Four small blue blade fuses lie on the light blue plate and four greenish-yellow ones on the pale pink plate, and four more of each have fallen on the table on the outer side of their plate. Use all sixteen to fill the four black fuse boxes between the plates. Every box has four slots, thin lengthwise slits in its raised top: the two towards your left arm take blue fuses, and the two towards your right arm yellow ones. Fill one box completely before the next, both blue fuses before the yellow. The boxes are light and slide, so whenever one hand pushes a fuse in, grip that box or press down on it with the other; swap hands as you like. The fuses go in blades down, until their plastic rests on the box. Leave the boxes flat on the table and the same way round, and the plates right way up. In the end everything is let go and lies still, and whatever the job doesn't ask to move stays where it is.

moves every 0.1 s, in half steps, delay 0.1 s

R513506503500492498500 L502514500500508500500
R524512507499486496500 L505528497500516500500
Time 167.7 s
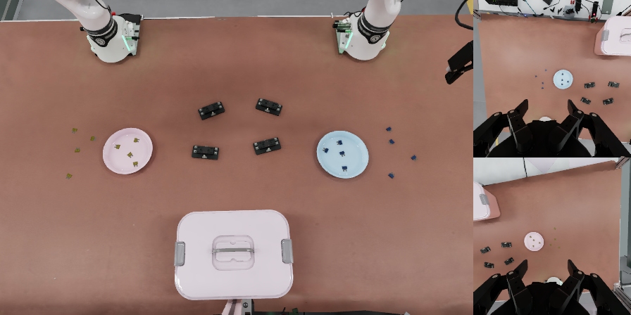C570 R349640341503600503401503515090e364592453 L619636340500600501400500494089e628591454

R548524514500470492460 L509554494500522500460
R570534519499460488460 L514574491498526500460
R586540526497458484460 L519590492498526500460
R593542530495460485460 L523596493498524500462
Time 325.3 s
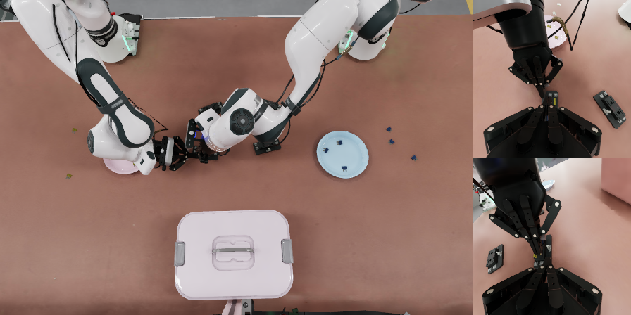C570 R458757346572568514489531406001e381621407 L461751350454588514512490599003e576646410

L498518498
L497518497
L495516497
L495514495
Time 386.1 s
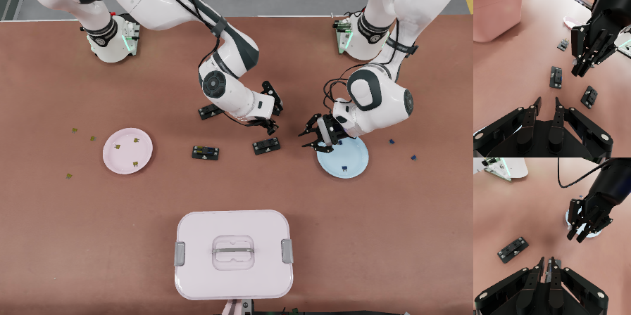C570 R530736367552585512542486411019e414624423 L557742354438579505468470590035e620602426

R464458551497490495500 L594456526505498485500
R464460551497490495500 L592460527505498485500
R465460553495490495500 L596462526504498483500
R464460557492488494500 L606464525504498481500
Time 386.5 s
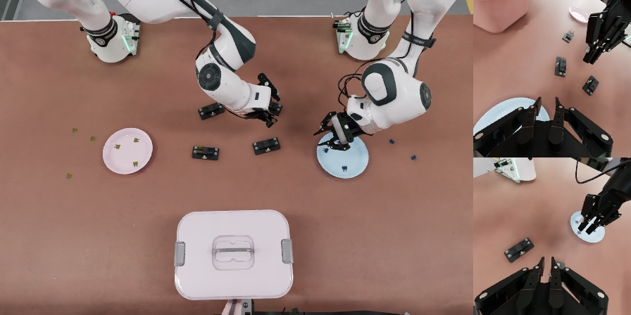C570 R529734372553584512547483413019e411621424 L570741354445583504465472589035e622599430

R464462551495490495500 L590464525503498485500
R463464553495490495500 L592466527503496485500
R462464551495490495500 L597470530502496483500
R461464554493490495500 L607472529504496481500
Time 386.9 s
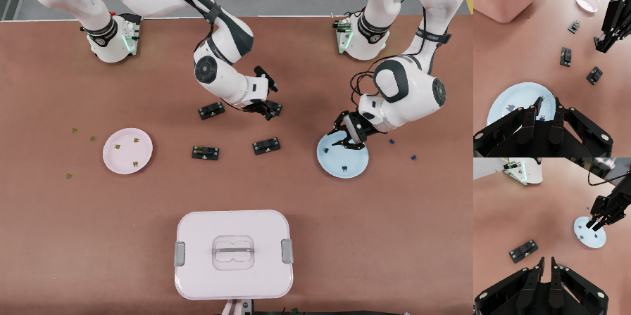C570 R529732377555582512551478417019e409618426 L582741354451587504462475589035e625598433

R463468547495492495500 L592472527502496483500
R463468547495492495500 L594474524502496483500
R463470545493490495500 L596476526502496481500
R463472545493488495500 L606480525501496479500
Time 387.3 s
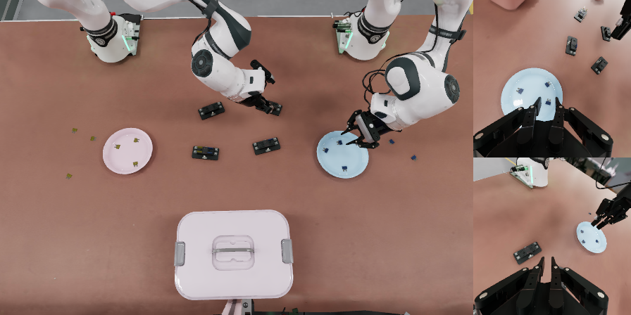C570 R528730381557581512554474420019e407615427 L594741355458591504459477588035e627597435

R464474539493490497500 L589478523500496484500
R463474537493492495500 L591482523500494482500
R465474535493492495500 L595486524500494480500
R465474535493490495500 L606488523499494478500
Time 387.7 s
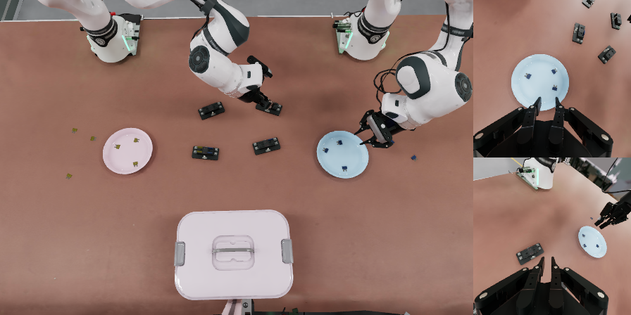C570 R527729384558580512557471423019e406614427 L605743355464593504457480588035e628596436

R464476531493492497500 L587486523500494482500
R465478526493490495500 L589488523500494482500
R467478526491490496500 L593494522500494482500
R469480525491488496500 L601500522499494478500
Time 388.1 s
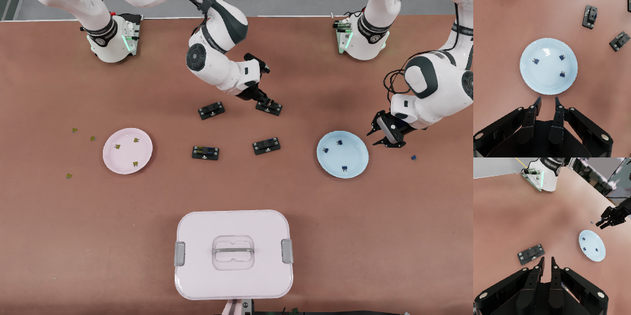C570 R527729386560579513560466427019e404613427 L619745355473596503454485587035e630596436

R468480523493492497500 L581498521500494484500
R470480521496496499500 L574504520500494482500
R469482519 L566510518500494482500
R471482517 L563516517500494480500
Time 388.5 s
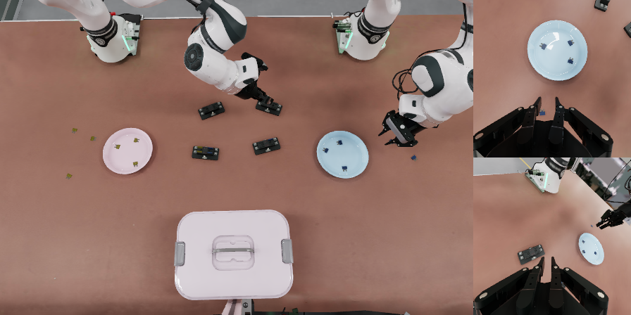C570 R526729386561578513561463430019e404613427 L629747356481598501451489587035e632597435

R471482517 L555514516500494484500
R471482517 L546514514500494484500
R471482517 L538512514500494484500
R471482517 L532510513500494484500
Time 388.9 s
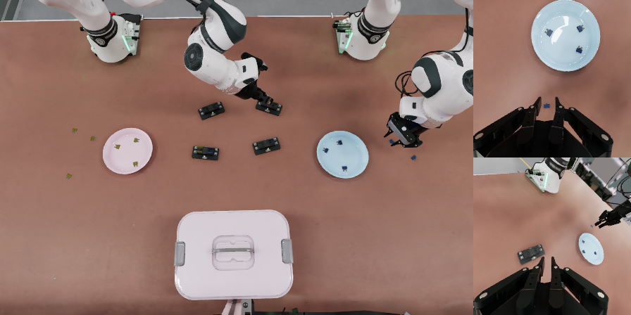C570 R526729387561578513561463430019e403612427 L636751356488599501449493586035e632598433

R473482516 L525508513501494485500
R478482513 L522506514501494485500
R486486509 L517502513500496490500
R493492506 L515502513500496490500
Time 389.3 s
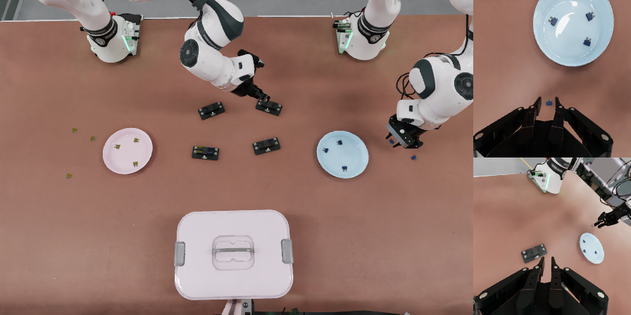C570 R523726389561579512562463430019e402610429 L638754356494600501448496585035e632599431

L515502513499496488500
R504504499 L513502513499496488500
R507504496 L511496514500496492500
R509504496 L509492514499496496500
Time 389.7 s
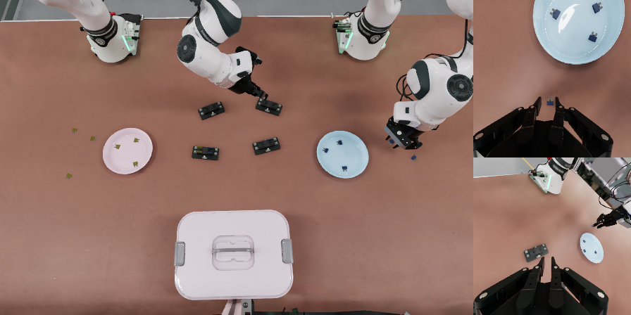C570 R522726389560579511562463431019e401609431 L639756356497600500447498585035e632600429

R509504496 L509488514
R509504496 L511486512
R510504498 L509486512
R510504498 L509486514
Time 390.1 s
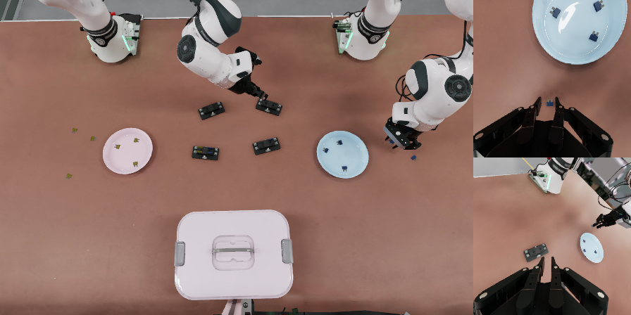C570 R521726389560579511562463431019e401609431 L638756356498600500447499585035e631600429

R510504498 L509486514
R510504498 L509486514
R510504498 L509486514
R510504498 L509486514
R510504498 L509486512
R510504498 L507484511
R509504496 L506484507
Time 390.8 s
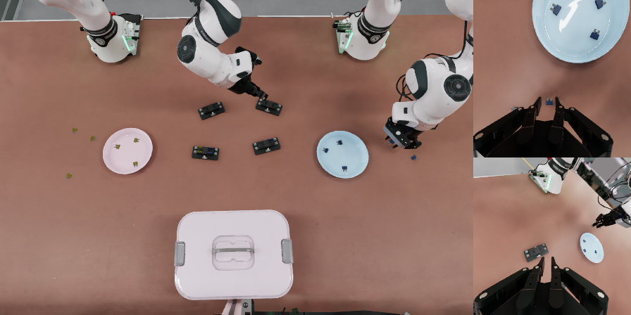C570 R522726389560579512562463431019e401609430 L639757357499600500446499584035e632600429

R509502496 L503484505
R507502496 L503486505
R504500499 L503486505
L503486505
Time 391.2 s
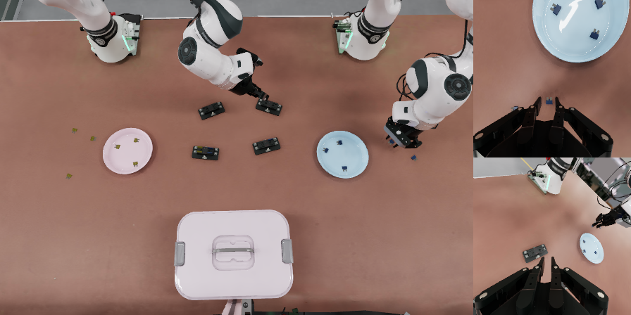C570 R523726389561578512562463430019e401610430 L639756358499600500446499584035e632600429

L503486503
L503486503
L503486503
L503486503
L503486503
L503488505
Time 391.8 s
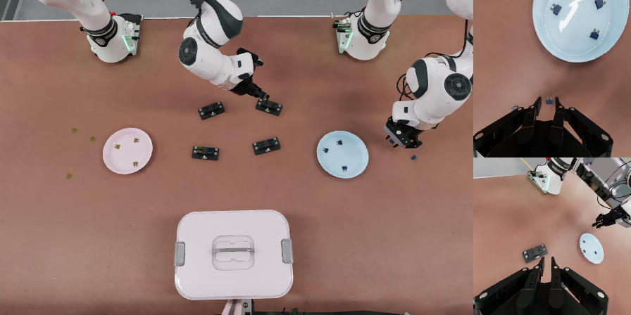C570 R523726389561578512562463430019e401610430 L640756357499600500446499584035e632599430

L501490506
L499496506
L497498505
hold
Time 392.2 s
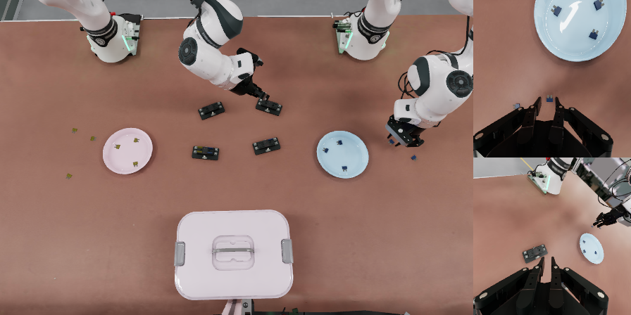C570 R523726389561578512562463430019e401610430 L640755358499600499446500584035e632599431

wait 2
L496510501
L496518501
L496520501
L498526498
L497530497
